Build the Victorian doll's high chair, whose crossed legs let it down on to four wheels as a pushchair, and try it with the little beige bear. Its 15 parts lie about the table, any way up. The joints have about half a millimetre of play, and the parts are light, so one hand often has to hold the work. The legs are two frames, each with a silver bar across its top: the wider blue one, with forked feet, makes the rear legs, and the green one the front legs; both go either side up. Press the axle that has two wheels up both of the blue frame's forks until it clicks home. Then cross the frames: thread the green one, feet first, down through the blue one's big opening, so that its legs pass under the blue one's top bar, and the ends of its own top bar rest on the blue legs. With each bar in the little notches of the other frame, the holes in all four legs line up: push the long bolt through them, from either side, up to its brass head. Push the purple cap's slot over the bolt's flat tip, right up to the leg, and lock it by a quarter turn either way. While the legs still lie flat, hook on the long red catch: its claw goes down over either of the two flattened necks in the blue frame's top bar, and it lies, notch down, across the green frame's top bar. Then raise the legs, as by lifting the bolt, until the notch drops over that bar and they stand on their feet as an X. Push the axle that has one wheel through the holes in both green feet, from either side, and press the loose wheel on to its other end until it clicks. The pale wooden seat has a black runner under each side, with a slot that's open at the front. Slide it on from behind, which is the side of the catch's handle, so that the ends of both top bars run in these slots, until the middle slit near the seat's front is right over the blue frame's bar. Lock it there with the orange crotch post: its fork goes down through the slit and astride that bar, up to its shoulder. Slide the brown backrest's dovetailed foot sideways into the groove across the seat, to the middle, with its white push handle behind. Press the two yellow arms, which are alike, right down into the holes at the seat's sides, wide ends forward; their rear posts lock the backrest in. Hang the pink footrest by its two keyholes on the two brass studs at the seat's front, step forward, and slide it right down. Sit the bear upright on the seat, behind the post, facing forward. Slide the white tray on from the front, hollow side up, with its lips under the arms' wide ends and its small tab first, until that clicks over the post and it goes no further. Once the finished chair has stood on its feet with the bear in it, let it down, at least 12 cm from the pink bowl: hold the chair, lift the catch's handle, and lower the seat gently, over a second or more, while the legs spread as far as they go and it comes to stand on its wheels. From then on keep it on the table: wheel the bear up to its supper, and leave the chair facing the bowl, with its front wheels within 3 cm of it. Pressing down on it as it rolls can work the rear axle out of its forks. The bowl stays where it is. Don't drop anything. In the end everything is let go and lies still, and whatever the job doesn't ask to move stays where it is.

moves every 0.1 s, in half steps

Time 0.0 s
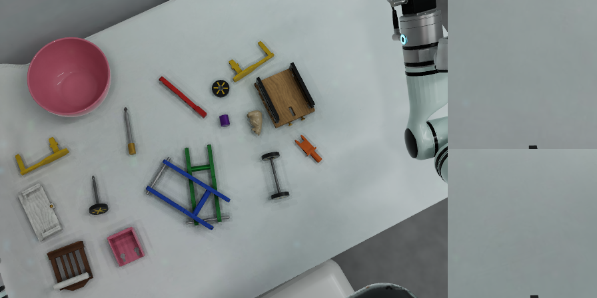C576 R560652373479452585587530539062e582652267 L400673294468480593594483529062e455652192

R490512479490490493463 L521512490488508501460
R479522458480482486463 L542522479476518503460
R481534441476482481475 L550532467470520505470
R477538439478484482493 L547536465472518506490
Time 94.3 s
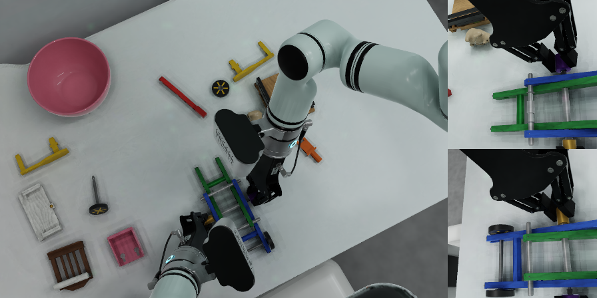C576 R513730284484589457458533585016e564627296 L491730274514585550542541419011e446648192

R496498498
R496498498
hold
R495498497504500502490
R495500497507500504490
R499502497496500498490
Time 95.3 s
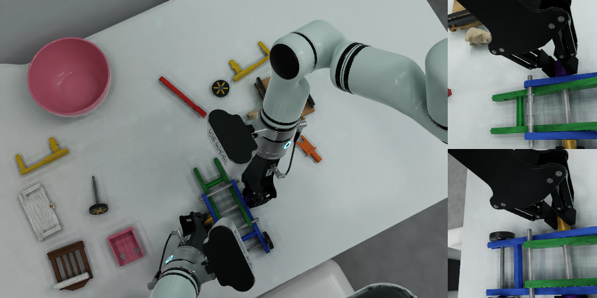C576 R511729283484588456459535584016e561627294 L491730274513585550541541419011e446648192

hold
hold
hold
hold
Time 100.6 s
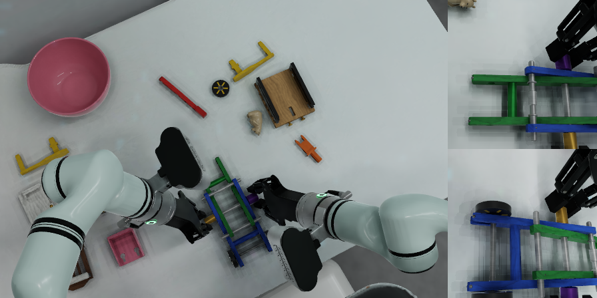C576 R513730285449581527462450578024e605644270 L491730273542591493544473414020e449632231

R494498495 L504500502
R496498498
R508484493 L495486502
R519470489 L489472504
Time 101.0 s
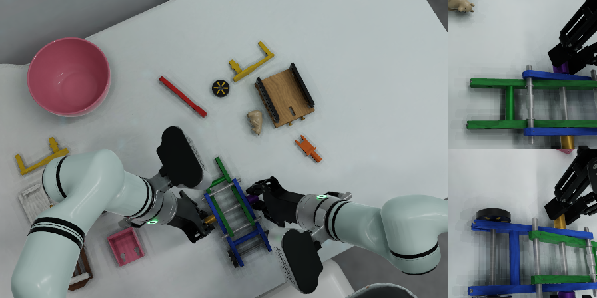C576 R513727284448581527462450578024e606644270 L491728273542590493544473414020e448631231

R525466490496508500500 L478458504
R525464495491516500500 L471452503
R510474507487522500500 L468442502
R500486518483526498500 L465434498
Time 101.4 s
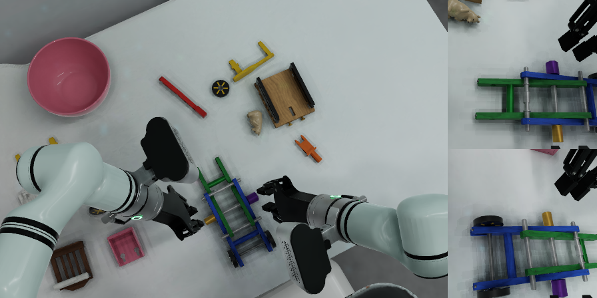C576 R516722283450583527469455584024e609642270 L487720273542590493544473414020e442628230

R494490517487520500500 L471450499
R488490519488518501500e483510503 L462464487
R487496525487522500500e476512503 L451464473
R486496524488520501500 L450470475
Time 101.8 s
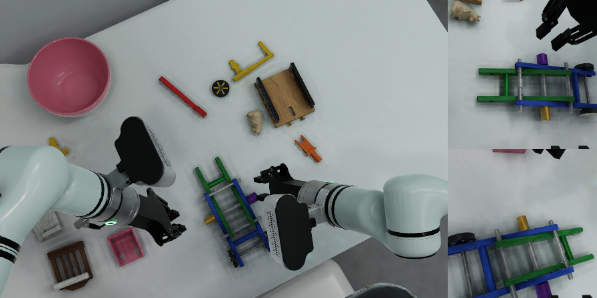C576 R514720287455586525483464592024e605644271 L481710271543590493543473414020e434623226

R485498529487524500500 L472486488
R482498536485530499500 L492496498
R476498544485532499500
R473500540482532500500
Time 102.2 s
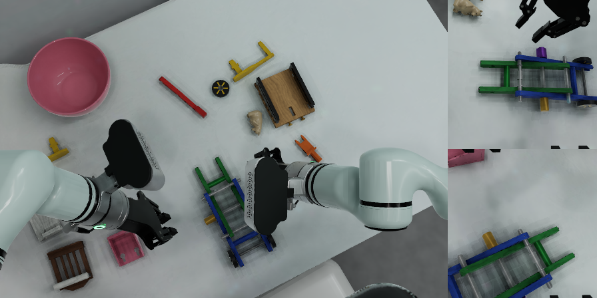C576 R510720294461589524504476597024e596646274 L477709269542590493544473414020e432622224

R474500543485534499500
R473502545485534499500
R472504542485532499500
R473504545485534499500
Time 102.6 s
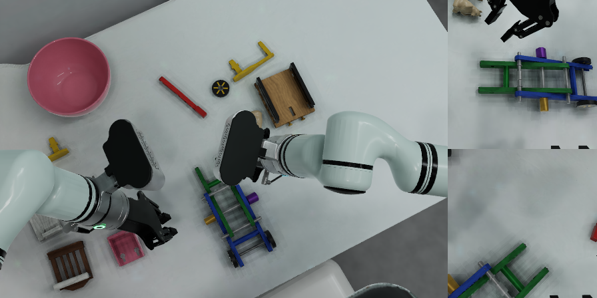C576 R505721303467592523528486595024e585647277 L477709269542590493544473414020e432622224

R470504541485534499500
R469506543487534498500
R480504526494518499500e467482526
R483504520494516499500e473480527
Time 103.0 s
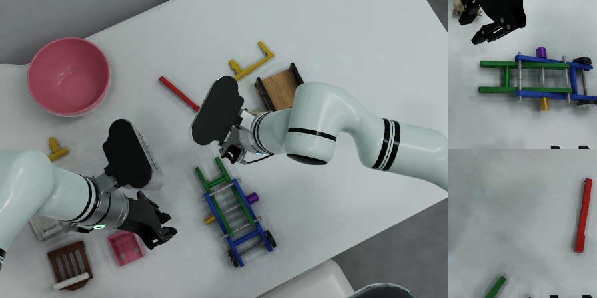C576 R501722310472594521546493589024e575645280 L477709269542590493544473414020e432622224

R488506528492520498500
R485504530494520499500
R488502514496512500500
R490504511496510500500
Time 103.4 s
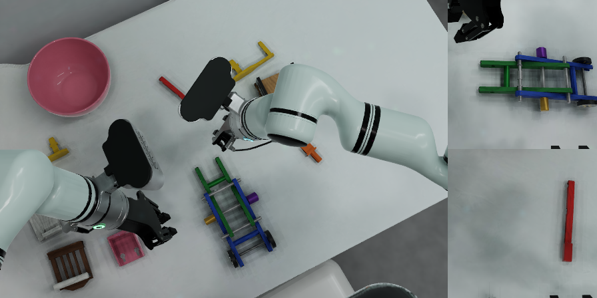C576 R499723314475595520555496583024e570642283 L477709269542590493544473414020e432622224

R490506511496512498500e480482517
R491506513496512498500e481480520
R493504514498508499500
R495504515498512499500
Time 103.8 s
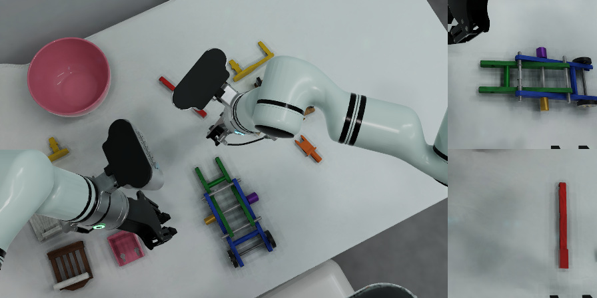C576 R497725317478595520562498579024e566640285 L477709269542590493544473414020e432622224

R492504512496512500500
R492502507497508501500
R497500505e495488511
Re499490511
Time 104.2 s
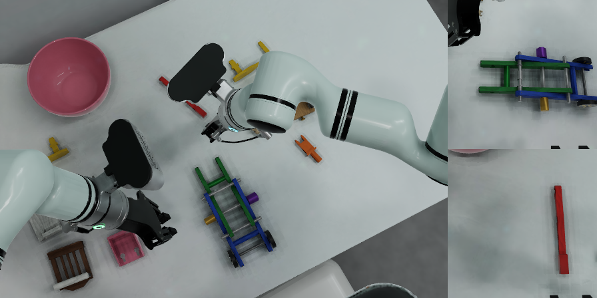C576 R496725317478596519565499576024e564639286 L477709269542590493544473414020e432622224

R502500505
hold
hold
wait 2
R482494513
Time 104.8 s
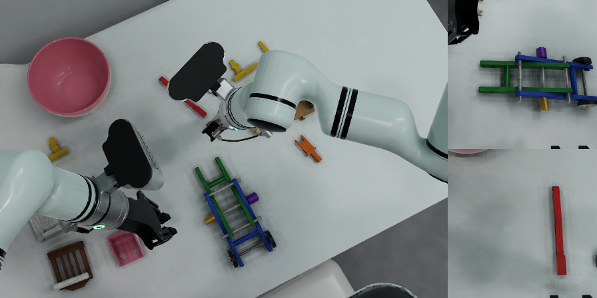C576 R496725318479596520566499575024e563638287 L477709269542590493544473414020e432622224

R465490529
R469488522
R480510512500500500491
R484528510498500499491
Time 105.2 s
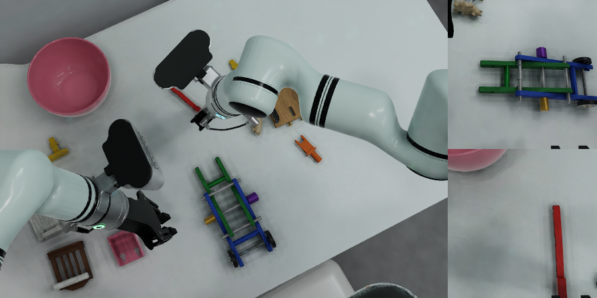C576 R491726323479596520565499576019e556634287 L477709269542590493544473414020e432622224

R487526509498500499494e467484499
R488520505
R493518505
R495518504
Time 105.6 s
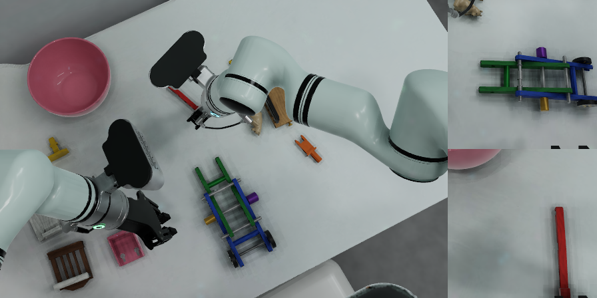C576 R489730324479596519565499576016e551632286 L477709269542590493544473414020e432622224

R493514501
R495512502
R496512500
R496512500
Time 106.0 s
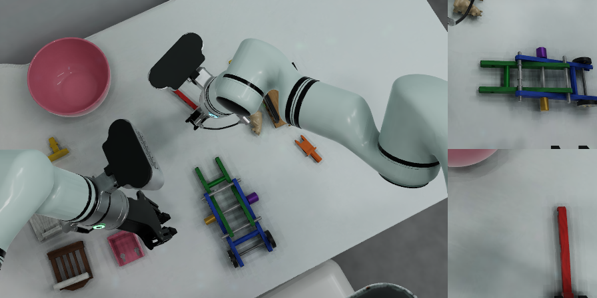C576 R489732325479596519565499576016e548632285 L477709269542590493544473414020e432622224

R496510500
R496506500
hold
hold
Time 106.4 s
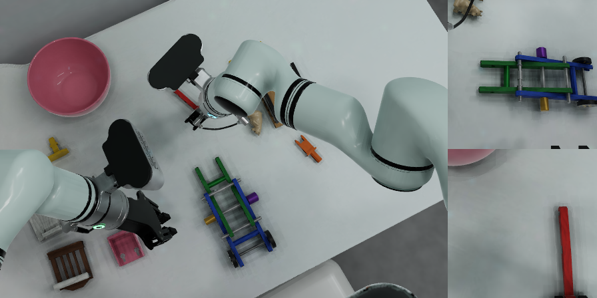C576 R488734325479596519565499576015e546631284 L477709269542590493544473414020e432622224

R498500499500500500485
R498500499500500500485
R498500499500500500492
R500500500500500500492
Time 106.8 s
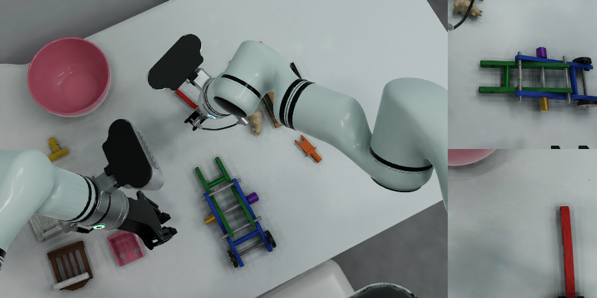C576 R488734325479596519565499576009e547631284 L477709269542590493544473414020e432623224

R500500500500500500492
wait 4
R500484500 L521512502505494491500
R500466500 L542524506511488483500
R509454487498504504492 L534520499506492488500
R515450470495510509492 L514508498501498494500
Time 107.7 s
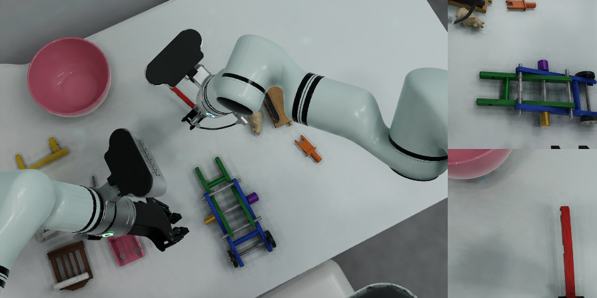C576 R488726322477596518568502574009e553633287 L482712270549587499546473415020e432626220

R525464450493510510492 L504500502
R528478440494510508492
R527488438492510507492e558518500 L505500498
R524488436494508508492e555516499 L504500500
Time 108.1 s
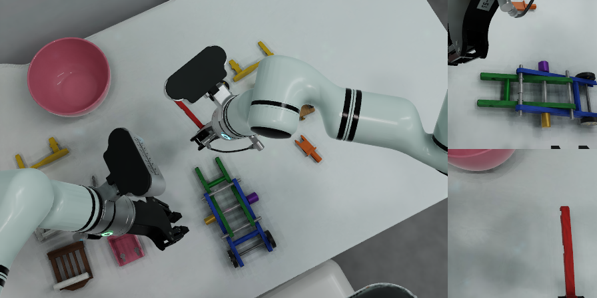C576 R492721310472595516573511568009e566638288 L482712270549587499546473415020e432627220

R528490436495508506492
R527492433492508507492
R526494435492510507492
R527496433494510508492
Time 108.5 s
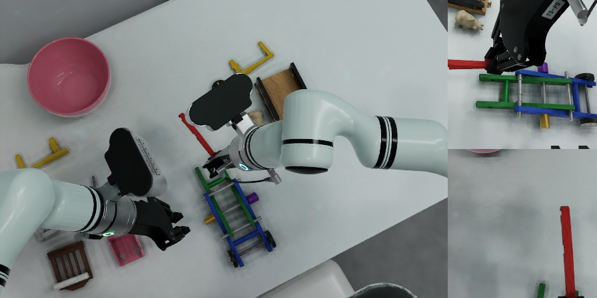C576 R496719297468594513577518562009e576642284 L482712270549587499546473415020e432627220

R526496432495510506492
R525498430492510507492e537518476
R523500429492508507492e538516474
R526502432492508507492
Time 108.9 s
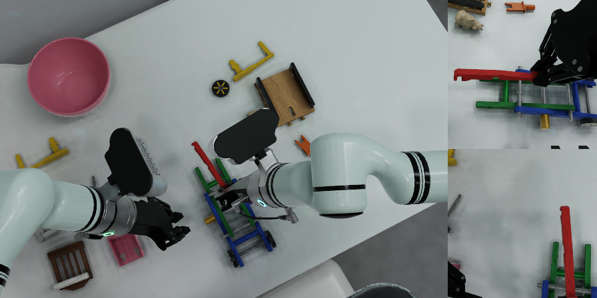C576 R501718283463592511580525555009e583646278 L482712270549587499546473415020e432627220

R524502431490510506492
R523504433490510506492
R519506440492508507492
R512504463495506504492
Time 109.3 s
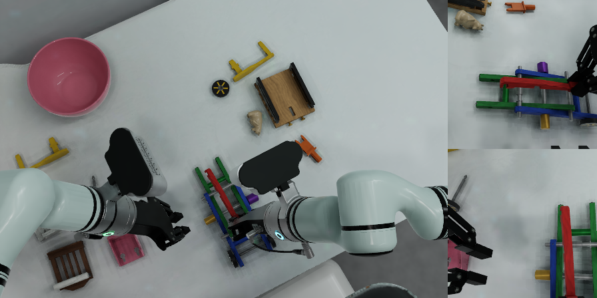C576 R505719272460591508581532549009e590649271 L482712270549587499546473415020e432627220

R510508471494506504492e519500489
R509512473493506505492e522500489
R511516474494506504492
R508512479495506504492
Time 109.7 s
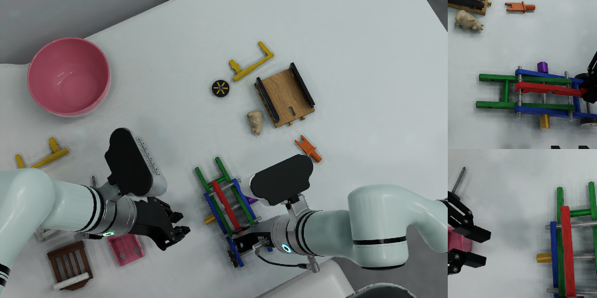C576 R506721267457590506582536544009e594650268 L482712270549587499546473415020e432627220

R505508487
R504510493
R503514499
R503516499e500496509
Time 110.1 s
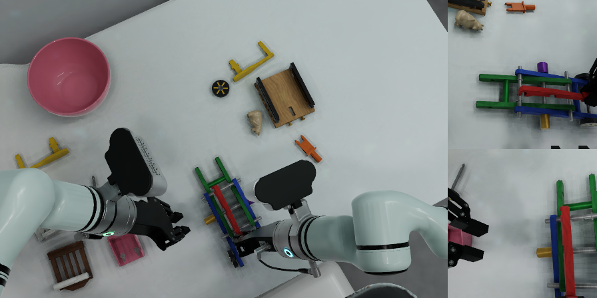C576 R506723266456590506582538543009e595650266 L482712270549587499546473415020e432627220

R503516499e499496511
R502516501
R502510501
R502504501
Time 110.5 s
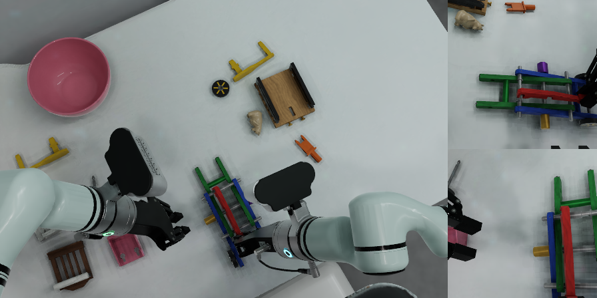C576 R506725266456590506582537543009e595650267 L482712270549587499546473415020e432627220

hold
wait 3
R501500498496500500492
R500500500494500499492
R500500504496500498492
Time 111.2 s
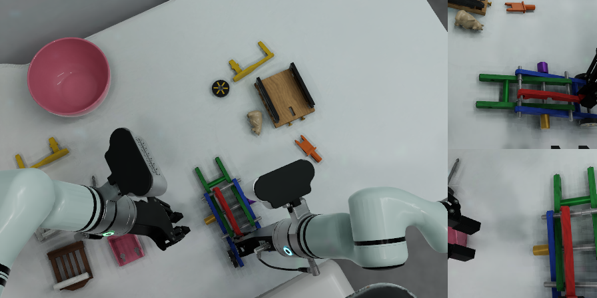C576 R506725265456590504582538542009e595649268 L482712270549587499546473415020e432627220

R499500502496500498492
R500500500495500497492
hold
R499500502496500498492
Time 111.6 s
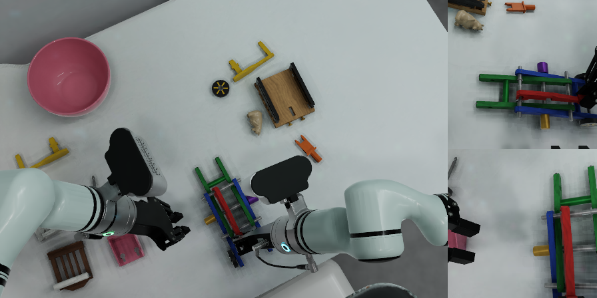C576 R506725265457591501583538541009e594649270 L482712270549587499546473415020e432627220

hold
R502500501496500498492
R504500500e497494514
hold
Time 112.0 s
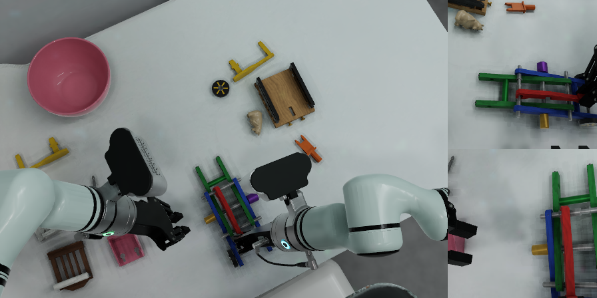C576 R506725266458591500583538540009e593648271 L482712270549587499546473415020e432627220

R502500501
R501500498502500492492
R501500498506500483492
R496498495507498481492
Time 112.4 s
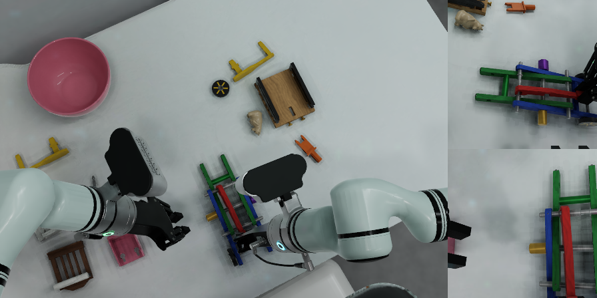C576 R507726267465594504586530541009e588649272 L482712270549587499546473415020e432627220

R494498495507496481492
R494500495509498482492
R494498495509498482492e427492519
R495498493507496481492e426484523
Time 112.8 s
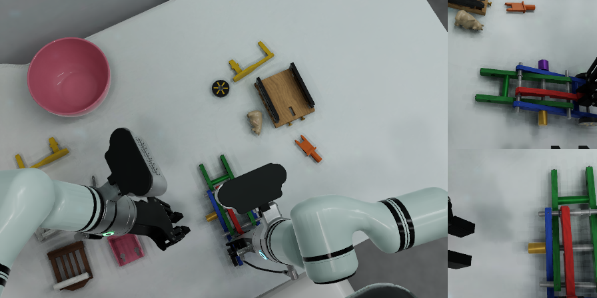C576 R507726266476597509589518542009e577649273 L482712270549587499546473415020e432627220

R495498497508494479492
R496500495508498479492
R496500494507498481492
R496498494502498487492e452476518
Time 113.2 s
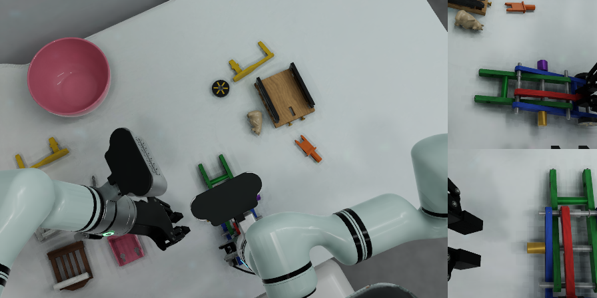C576 R507726266491598515590502545009e563647274 L482712270549587499546473415020e432627220

R496498495495500493492e470472532
R498498504495498497492
R499500502495500497492
R502500496493500496492e488480523
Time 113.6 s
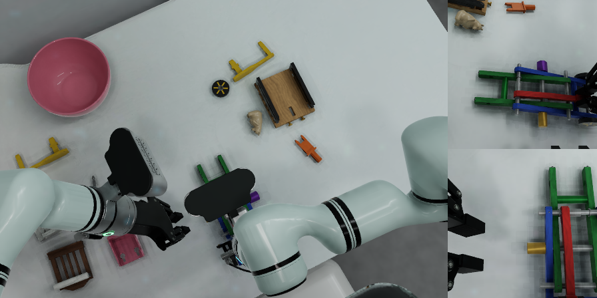C576 R506726266493599512589501545009e560644278 L482712270549587499546473415020e432627220

R500500496493500496492e486476527
R500498500493498496492
R501500498493500496492
hold
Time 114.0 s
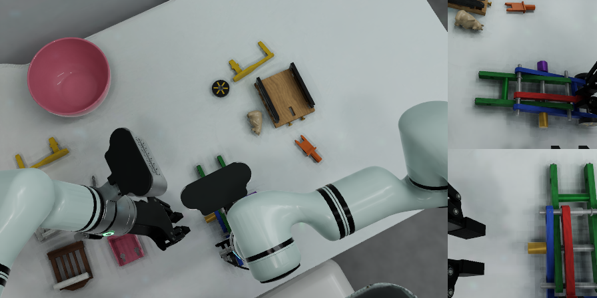C576 R506726266495600508589501545009e558641281 L482712270549587499546473415020e432627220

Re493490510
Re493490510
hold
hold
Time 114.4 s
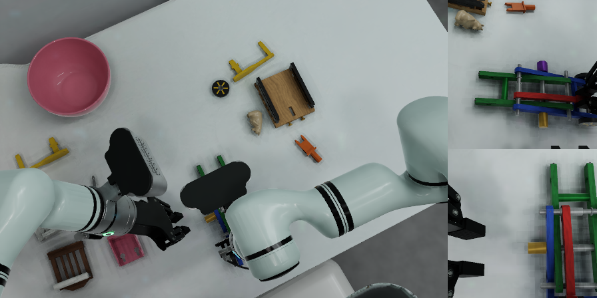C576 R506726266495600508589501545009e558640282 L482712270549587499546473415020e432627220

hold
hold
hold
hold
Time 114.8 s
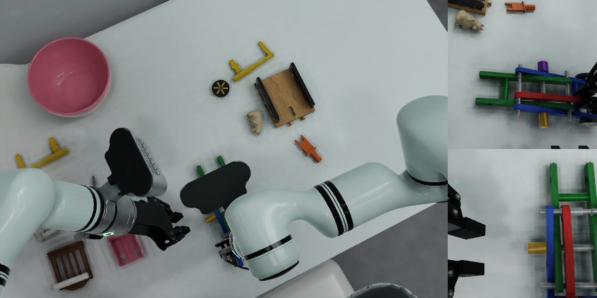C576 R506726266495600507589501545009e558640282 L482712270549587499546473415020e432626220

hold
hold
R500500500500500500514 L481478493
R500500500500500500509 L465456485
R497498501500500500506 L451444482
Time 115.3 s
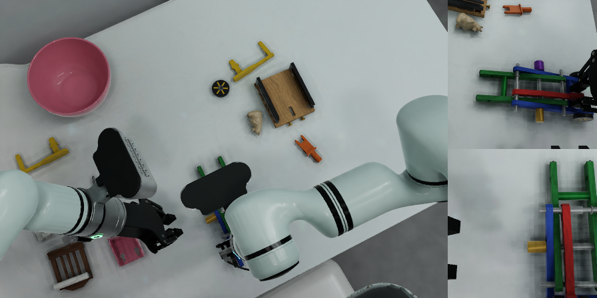C576 R507726266496600507589501545018e557639282 L479706268550587499546473415020e429624218

Re490484515 L449444481
Re489480517 L449444481
R500500504 L468466488
R501484498 L487490495
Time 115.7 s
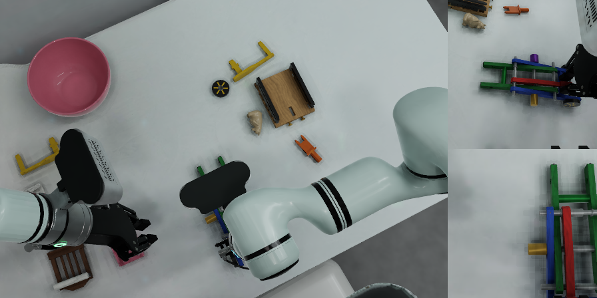C576 R507725266496600507589500545018e556637284 L471697266549587499546473415020e424619214

R502466496
R504448497e487464529
R507438499e486456536
R521436511
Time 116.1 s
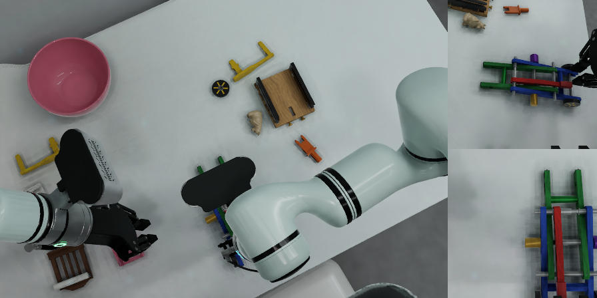C576 R508715265496600507589501545018e556633288 L471697266550587499546473415020e424619214

R534440517
R537450519
R542456519 L514516507499504506500
R551458524 L528532516496506512500
